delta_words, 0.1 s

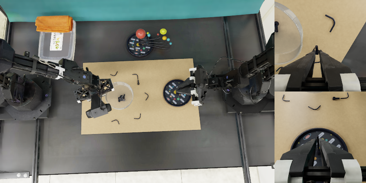R 163 1012 314, -86 51 -1, 0 1 100, 1. L -180 1014 289, 1 100 -1, -94 1 -34, 4. Camera 1066, -1 96 29, 100 1 0

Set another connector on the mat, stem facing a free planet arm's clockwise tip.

R tipaway 0 close 1 L left 15 down 22 near 3 cw 20 close 4
